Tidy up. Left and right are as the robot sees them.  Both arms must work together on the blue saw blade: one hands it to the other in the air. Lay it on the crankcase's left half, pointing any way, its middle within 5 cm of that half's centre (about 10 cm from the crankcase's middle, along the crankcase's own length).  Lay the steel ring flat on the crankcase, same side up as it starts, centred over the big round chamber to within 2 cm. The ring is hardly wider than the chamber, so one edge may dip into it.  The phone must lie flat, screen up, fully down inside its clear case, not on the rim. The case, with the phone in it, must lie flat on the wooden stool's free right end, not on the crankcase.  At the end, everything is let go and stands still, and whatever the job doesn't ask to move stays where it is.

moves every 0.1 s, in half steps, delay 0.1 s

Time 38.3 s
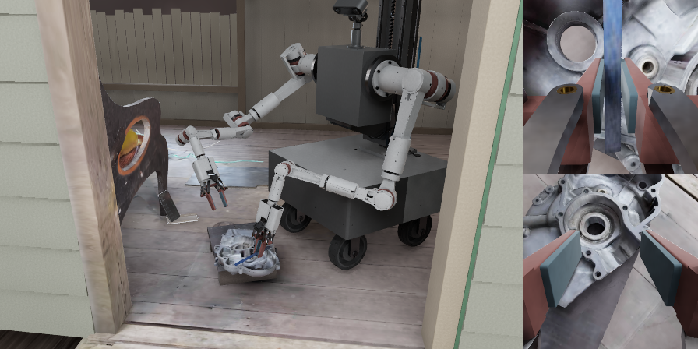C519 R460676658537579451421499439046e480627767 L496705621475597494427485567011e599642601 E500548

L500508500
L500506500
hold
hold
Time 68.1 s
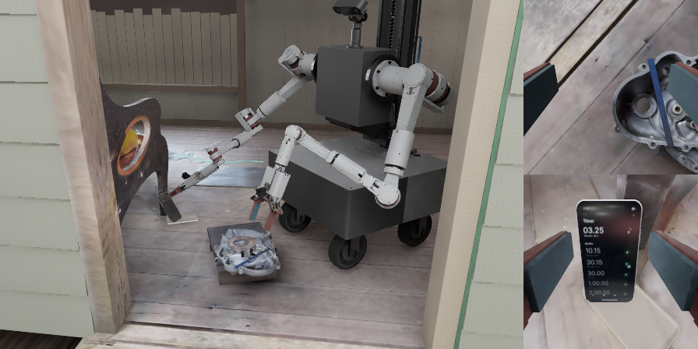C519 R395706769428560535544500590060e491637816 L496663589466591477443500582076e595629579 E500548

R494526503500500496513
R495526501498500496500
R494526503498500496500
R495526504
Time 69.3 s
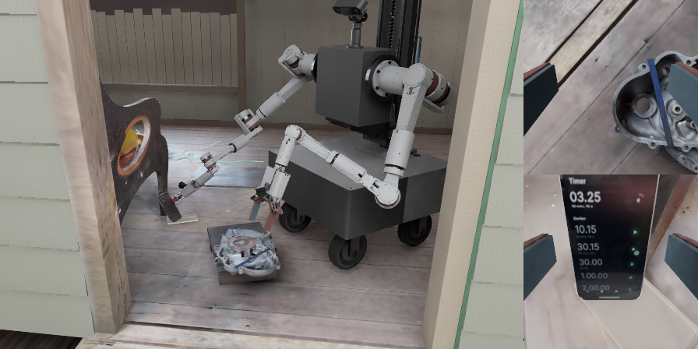C519 R391720771432565534544499590077e490638812 L496663589466591477443500582076e595629579 E500548

R496510502499500497500
R497508501
R495506501
R496506502
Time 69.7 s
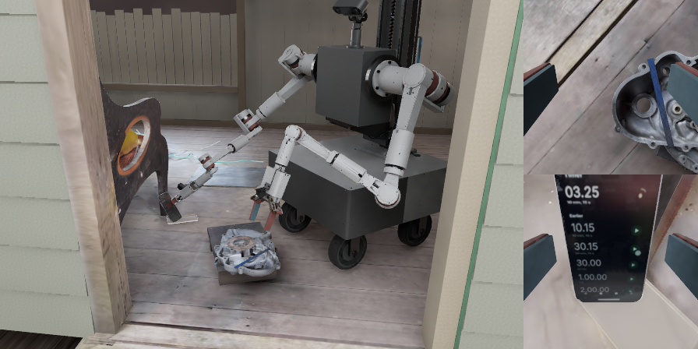C519 R390722771433566534544499590077e490638812 L496663589466591477443500582076e595629579 E500548

R497506501
R497506501
R496508502
R496508502
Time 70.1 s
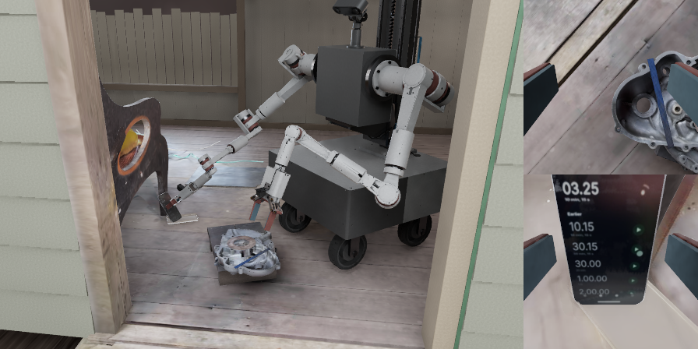C519 R389724772433566534544499590077e490638811 L496663589466591477443500582076e595629579 E500548

R497506501499502497500
R497506501
R495506501
R496506502
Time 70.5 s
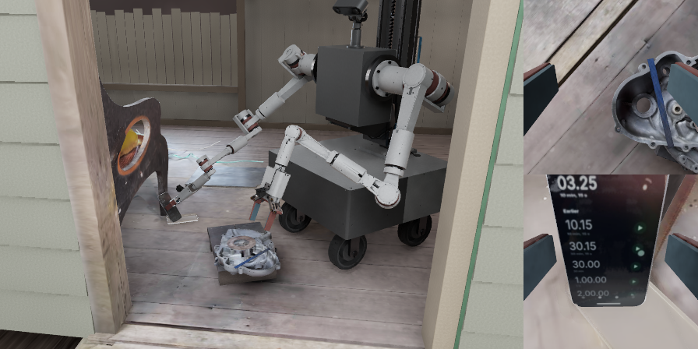C519 R388725772434567534545499589077e489638810 L496663589466591477443500582076e595629579 E500548

hold
hold
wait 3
R497502498
R494504499
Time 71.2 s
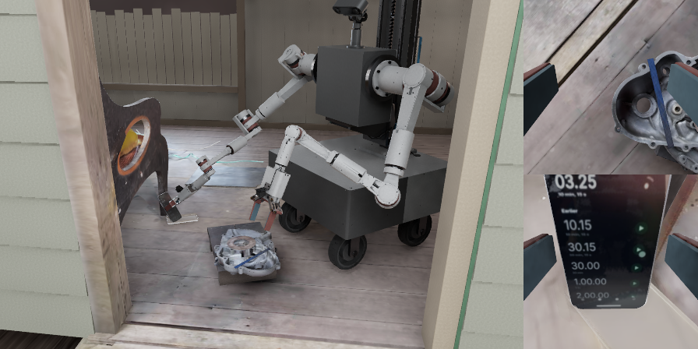C519 R388726772434567534545499589077e489638810 L496663589466591477443500582076e595629579 E500548

R495504501
R495504501
R495504501
R495504501500498500500
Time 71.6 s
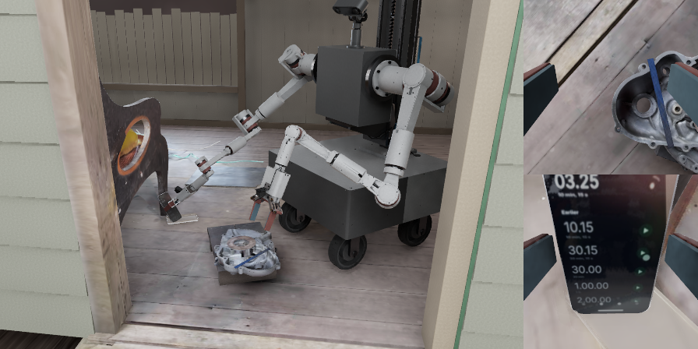C519 R386727773434567534545499589077e489638809 L496663589466591477443500582076e595629579 E500548

R494504503
R495504504
R496504502
R500500500
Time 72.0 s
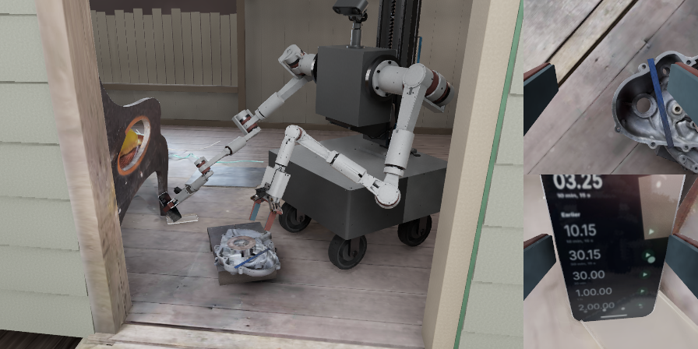C519 R386728772433567533544499590078e489638808 L496663589466591477443500582076e595629579 E500548

R500500500
hold
R500498500
R502498501
hold
R513490494
R525480489
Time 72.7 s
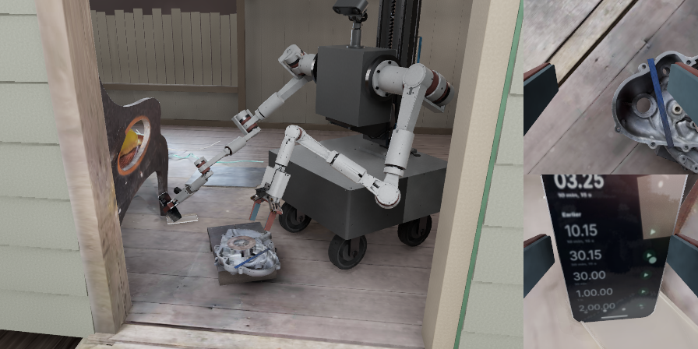C519 R386728772433567533544499590079e489638808 L496663589466591477443500582076e595629579 E500548

R514488492
hold
hold
hold
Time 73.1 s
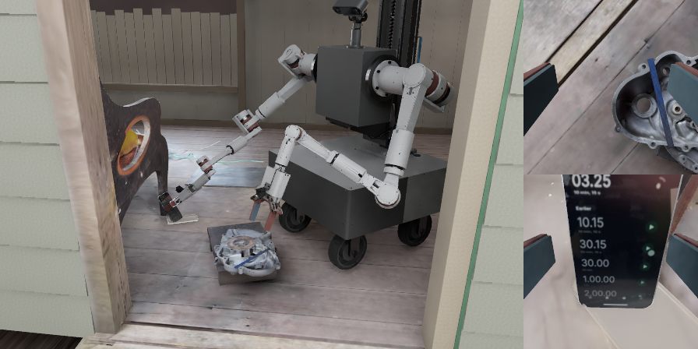C519 R388726770433567533544499590078e489638809 L496663589466591477443500582076e595629579 E500548

hold
R499502502
R499504506499502497500
R498502508
R497502505498502499500
R497504505
R496502507499502497500
